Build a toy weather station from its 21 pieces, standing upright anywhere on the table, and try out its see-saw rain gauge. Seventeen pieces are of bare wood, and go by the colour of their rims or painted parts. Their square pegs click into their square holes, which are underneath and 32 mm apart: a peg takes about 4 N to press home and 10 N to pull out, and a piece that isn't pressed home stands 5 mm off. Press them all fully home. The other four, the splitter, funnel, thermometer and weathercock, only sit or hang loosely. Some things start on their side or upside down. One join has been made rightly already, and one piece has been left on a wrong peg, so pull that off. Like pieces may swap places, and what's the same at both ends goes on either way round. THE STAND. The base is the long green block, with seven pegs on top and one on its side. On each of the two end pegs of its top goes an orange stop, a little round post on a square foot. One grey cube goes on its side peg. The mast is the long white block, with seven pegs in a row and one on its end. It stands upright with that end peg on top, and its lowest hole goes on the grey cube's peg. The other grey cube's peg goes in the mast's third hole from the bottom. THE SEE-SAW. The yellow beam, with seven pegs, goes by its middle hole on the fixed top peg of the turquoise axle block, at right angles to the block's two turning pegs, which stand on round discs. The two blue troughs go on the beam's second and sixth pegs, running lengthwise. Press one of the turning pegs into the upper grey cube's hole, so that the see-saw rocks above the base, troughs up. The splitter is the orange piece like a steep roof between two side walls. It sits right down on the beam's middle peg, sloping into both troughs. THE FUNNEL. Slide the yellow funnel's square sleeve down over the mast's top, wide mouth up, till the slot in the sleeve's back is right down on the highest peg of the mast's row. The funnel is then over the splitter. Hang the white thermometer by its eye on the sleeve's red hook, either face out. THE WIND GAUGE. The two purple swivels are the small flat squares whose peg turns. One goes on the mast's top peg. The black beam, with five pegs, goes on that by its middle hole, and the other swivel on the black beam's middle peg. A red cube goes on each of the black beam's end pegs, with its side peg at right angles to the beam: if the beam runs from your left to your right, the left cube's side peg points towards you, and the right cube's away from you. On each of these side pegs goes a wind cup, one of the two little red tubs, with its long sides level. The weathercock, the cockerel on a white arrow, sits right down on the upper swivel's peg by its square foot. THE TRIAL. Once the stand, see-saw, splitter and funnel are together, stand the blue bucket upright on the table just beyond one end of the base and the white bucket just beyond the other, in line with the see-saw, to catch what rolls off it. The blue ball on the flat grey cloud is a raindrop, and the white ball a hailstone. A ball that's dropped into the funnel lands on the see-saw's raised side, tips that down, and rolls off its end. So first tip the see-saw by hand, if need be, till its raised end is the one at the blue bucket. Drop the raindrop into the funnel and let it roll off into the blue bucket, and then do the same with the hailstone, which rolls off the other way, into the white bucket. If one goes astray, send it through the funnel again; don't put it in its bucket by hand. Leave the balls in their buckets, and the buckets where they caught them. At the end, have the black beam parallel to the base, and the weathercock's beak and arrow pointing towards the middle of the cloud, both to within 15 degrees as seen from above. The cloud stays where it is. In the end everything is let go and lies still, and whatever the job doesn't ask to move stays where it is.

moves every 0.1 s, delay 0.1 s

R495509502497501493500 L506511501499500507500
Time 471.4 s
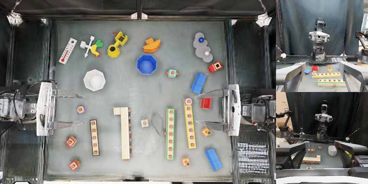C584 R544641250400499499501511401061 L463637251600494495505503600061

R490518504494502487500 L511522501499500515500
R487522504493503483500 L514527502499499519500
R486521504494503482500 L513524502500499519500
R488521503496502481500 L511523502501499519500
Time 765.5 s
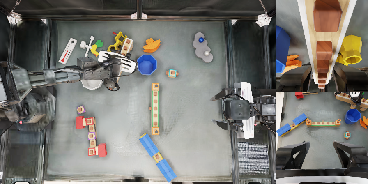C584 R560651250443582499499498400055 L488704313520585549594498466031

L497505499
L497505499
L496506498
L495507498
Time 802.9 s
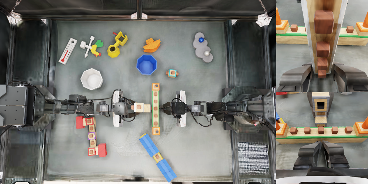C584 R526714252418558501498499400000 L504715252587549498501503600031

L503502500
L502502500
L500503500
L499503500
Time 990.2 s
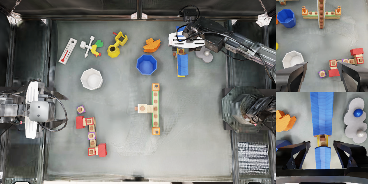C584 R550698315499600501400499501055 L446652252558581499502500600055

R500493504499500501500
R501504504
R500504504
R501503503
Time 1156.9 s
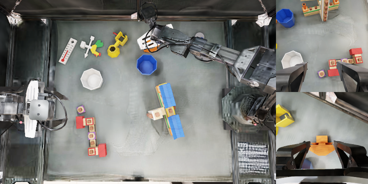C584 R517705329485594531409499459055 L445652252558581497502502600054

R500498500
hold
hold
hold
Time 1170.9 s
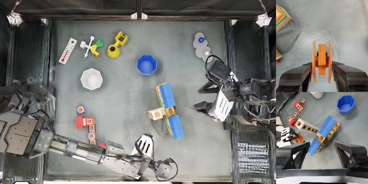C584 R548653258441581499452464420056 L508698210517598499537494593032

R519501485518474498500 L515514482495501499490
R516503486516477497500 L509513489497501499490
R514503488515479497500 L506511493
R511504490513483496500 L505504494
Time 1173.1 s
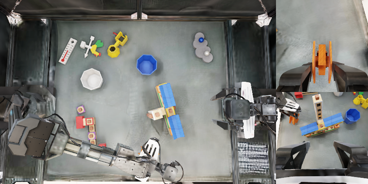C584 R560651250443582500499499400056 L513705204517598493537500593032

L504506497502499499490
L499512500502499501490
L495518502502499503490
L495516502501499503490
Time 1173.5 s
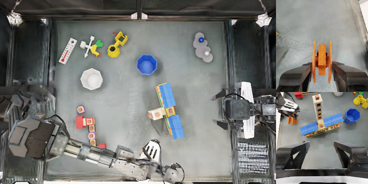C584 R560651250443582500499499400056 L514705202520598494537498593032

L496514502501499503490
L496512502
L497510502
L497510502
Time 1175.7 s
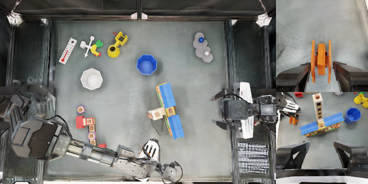C584 R559652250445583499500499400056 L513709203517598495536498593047

R484516478503488492500 L505471498499500496500
R482522472506483490500 L503462499498500496500
R481526470509480489500 L502453499498500495500
R480526468513476490500 L493457505498499495500
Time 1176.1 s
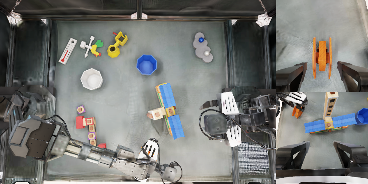C584 R554660242456590496516503401056 L512705204516599496536498593056

R478525468515474492500 L485464510498498495500
R478523470516473494500 L473467518498496495500
R479521473517472495500 L467468524497495493500
R481517475517472497500 L461461531497494490500
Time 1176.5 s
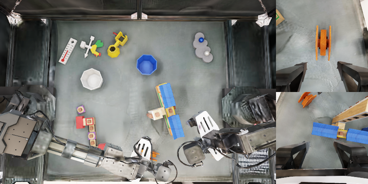C584 R547671231468595501548517414056 L504696207519598495534498594056

R481515476517471498500 L457458536496492489500
R482513477517471499500 L454457538496492489500
R483512479516472499500 L453458539497492489500
R484511479516471499500 L451460539498492489500
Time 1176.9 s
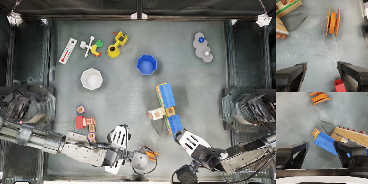C584 R541679223472595512576530442056 L488683219530595493525499597056

R484510481516471500500 L451462539498492489500
R485508481516471500500 L451463538498492489500
R486508482516471500500 L451464538498492490500
R486507483515471501500 L453467537499492491500
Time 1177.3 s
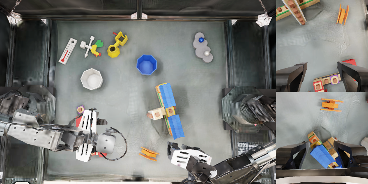C584 R536685216469593521592535481056 L470669232543590494516499599056

R486507483515471501500 L456470535499492492500
R487506483515471501500 L461475530499493494500
R487505483515471501500 L465478528500494495500
R487505484516471501500 L471482522500496496500
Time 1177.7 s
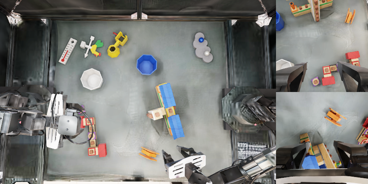C584 R532691211462589526592533522056 L455658244553584496506500600056

R488504484515471501500 L476486519500496497500
R488503484515471500500 L483491514500497498500
R489503486516471500500 L488493511
R489503486515473501500 L494497506
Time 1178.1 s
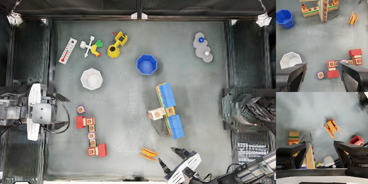C584 R528695206454584529577522560056 L446652250558581498502501600056

R490502487514474501500 L499501503
R491501489513477501500 L502501501
R493501492512479501500 L503502501
R495500493510482501500 L503502501
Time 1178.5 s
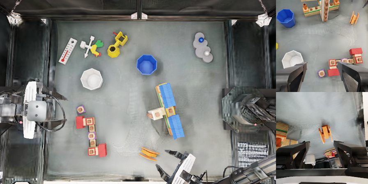C584 R524698201446579527555509583056 L445651251559581498502501600056

R497501495509485501500 L503502501
R496503499506491501500 L502501501
R495505503503495500500 L502500501
R496502504
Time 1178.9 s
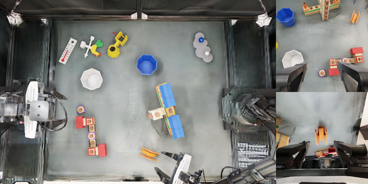C584 R522701199441577525541501591056 L445652252557582499502500600056

R498497505 L501498499
R498494506 L501498500
R499494505 L501498500
R499494506
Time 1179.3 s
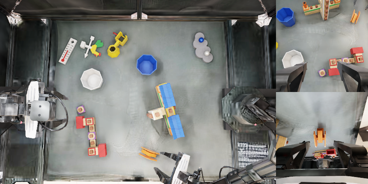C584 R522702199441577524539500592056 L445652252557582499502500600056

R499493505
R499493505
R500494504
R500497502
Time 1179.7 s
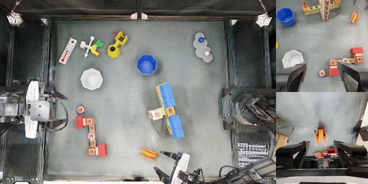C584 R522702199441577525539500592056 L445652252557582499502500600056

R500499501
R500499501
hold
hold
hold
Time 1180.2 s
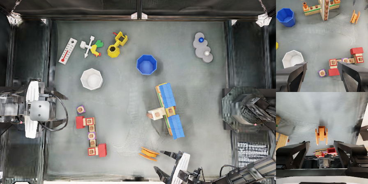C584 R522701200441577525539501592056 L445652252557582499502500600056

hold
R497508504501499500500
R495517508501498499500
R487522507
R482522504499499500500
R483518501
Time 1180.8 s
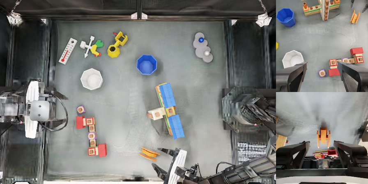C584 R519705203441577525537499593056 L445652252557582499502500600056

R486512499
R492506497499499501463
R495504496499500501463
R497502496499500501476
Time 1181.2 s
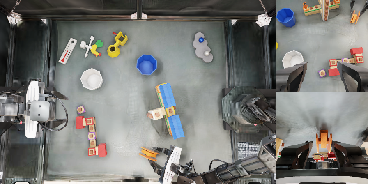C584 R516709204440576524537500593038 L445652252557582499502500600056

R497502497499500500487
R498502497499500500487
R498502497499501500487
R498502497
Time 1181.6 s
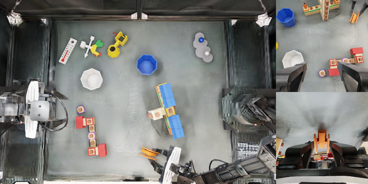C584 R515709203440576524537500593032 L445652252557582499502500600056

R499502498
R500502498
R501501499
R501502499
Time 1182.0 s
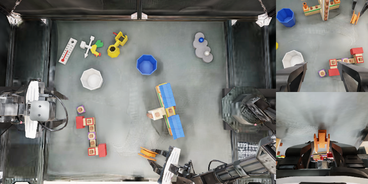C584 R515709203440576524537500593032 L446652252557582499502500600056

R501502499
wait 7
R500492499499500501490
R500482499
R500469500
R499458502500501502490
R500448506500504502490
R503442510501506502490
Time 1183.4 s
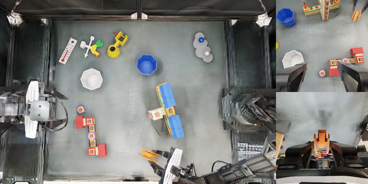C584 R515701204441577524539500592032 L446652252557582499502500600056

R506432514501508503490
R508425517502510503490
R510422520502512503490
R512421521502514503490
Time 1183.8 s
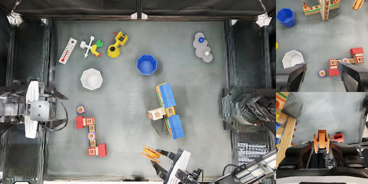C584 R517680209443575533549499587032 L446652252557582499502500600056

R514424524502515504490
R516427527502517504490
R517438530503518504490
R518447534504520503490
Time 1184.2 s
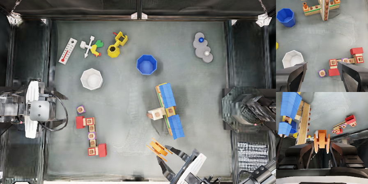C584 R521657218449572546566499575032 L446652252557582499502500600056

R518465536503521503490
R518478538503522504490
R518499540503522504490
R519515540504522503490
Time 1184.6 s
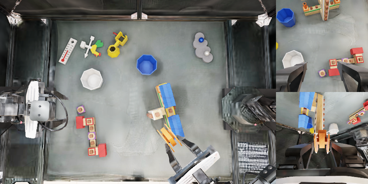C584 R528648229460570560582498557032 L446652252557582499502500600056

R518533538505520502490
R517544535505518501490
R512546527504513500490
R509545521504509499490
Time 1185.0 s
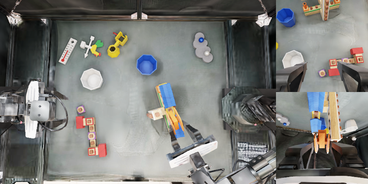C584 R533659240474566570594500535032 L446652252557582499502500600056

R506538515503505499490
R505534513502503499490
R503524510
R502518509
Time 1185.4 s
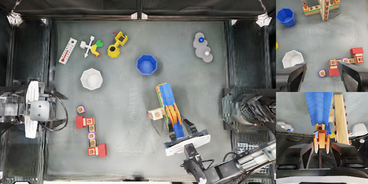C584 R535673244479566572596500528032 L446652252557582499502500600056

R501509507
R501503505
R502500505
R502500504
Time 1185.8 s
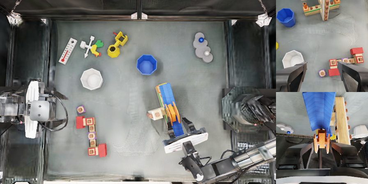C584 R534676245479566572596500528032 L446652252557582499502500600056

R502499504
R502499504
R502499504
R501499503
R501499502
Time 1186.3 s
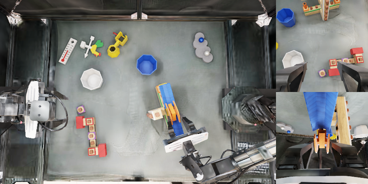C584 R535676246479565573596499528032 L446652252557582499502500600056

hold
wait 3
R502499500
R504500499
R504502499
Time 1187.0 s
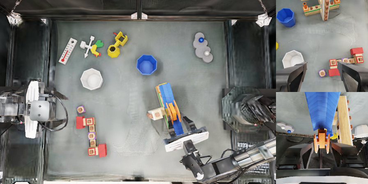C584 R535676246479565573596499528032 L446652252557582499502500600056

R502504498
R501505499
R500505498
R500506498
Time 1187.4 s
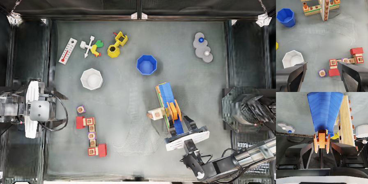C584 R536677247480565574596499527032 L446652252557582499502500600056

R500506498
R500507498
R501508498
R501508497
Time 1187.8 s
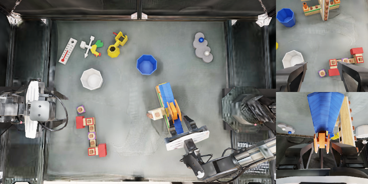C584 R536678247479565573596500527032 L446652252557582499502500600056

R502508497
R499508498
R497507499
R496508499
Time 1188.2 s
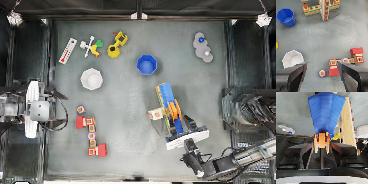C584 R537679247480564574596500527032 L446652252557582499502500600056

R496510498
R497509498
R499506499
R500505499
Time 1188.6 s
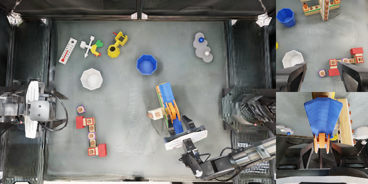C584 R536680247478565573596500528032 L446652252557582499502500600056

R500504500
R500504500
R500503500
R500502500
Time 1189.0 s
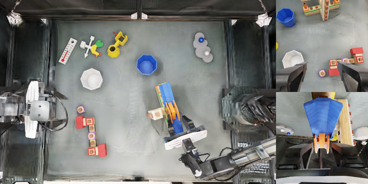C584 R535681247479565573596499528032 L446652252557582499502500600056

hold
hold
hold
R500500499500499499526 L502505504500497500500
R500500499500500500526 L505510509500494502500
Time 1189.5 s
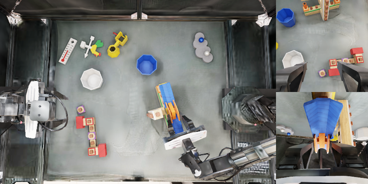C584 R536681247479565573596499528036 L446652252558582499502500600056

R501493495500500500518 L508517518500490503500
R502487490499499501500 L509522525500487503500
R503480482498499502500 L512527535501483502500
R504476475498499503500 L513531541500480502500
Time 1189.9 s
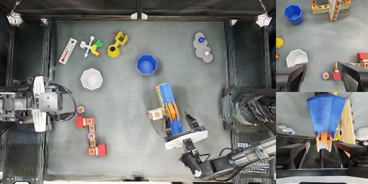C584 R537680246481565574596498526057 L449656258556582506490500599056

R506478478495503504500 L516537549500477502500
R507482485492506506500 L518541554500475502500
R507485493488511509500 L519543556500475503500
R507486497485513511500 L519544556500477503500
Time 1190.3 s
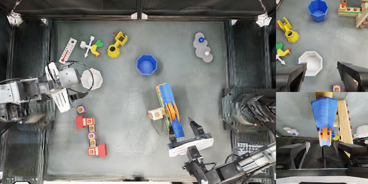C584 R539675241482568571598503521057 L456668276551583522462499592056

R508487500482517513500 L519543556500478502500
R508486503480521515500 L519542555500479501500
R509485503479522516500 L518538552500481501500
R509484503479523517500 L519533550500483500500
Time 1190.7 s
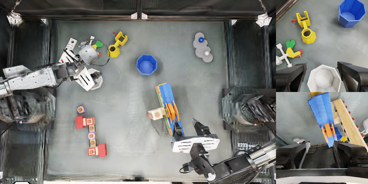C584 R543671242486579560598519497057 L462684295540585534437499578056

R510485503479523517500 L517528544499486500500
R511486504479523517500 L516524540499487499500
R512487504479522516500 L513518533499490499500
R512487504479523516500 L511515527500492499500
